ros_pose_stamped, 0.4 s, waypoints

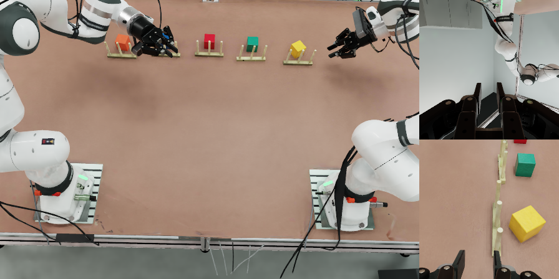R 568 -518 123, 0 69 -73, 100 0 0, 36. L 386 127 319, -65 -76 0, 76 -65 1, 24. Camera -315 0 1169, 40 -1 -91, 2 -100 2
right_pose: {position: {x: 0.5678, y: -0.5179, z: 0.1227}, orientation: {x: -0.658, y: -0.656, z: -0.262, w: 0.261}}
right_gripper: {position: 0.0361}
left_pose: {position: {x: 0.3859, y: 0.1266, z: 0.3194}, orientation: {x: 0.643, y: 0.292, z: -0.641, w: 0.302}}
left_gripper: {position: 0.0236}

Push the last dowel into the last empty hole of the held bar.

right_pose: {position: {x: 0.5601, y: -0.5157, z: 0.1298}, orientation: {x: -0.657, y: -0.654, z: -0.267, w: 0.265}}
right_gripper: {position: 0.0365}
left_pose: {position: {x: 0.3850, y: 0.1270, z: 0.3195}, orientation: {x: 0.642, y: 0.292, z: -0.641, w: 0.302}}
left_gripper: {position: 0.0241}
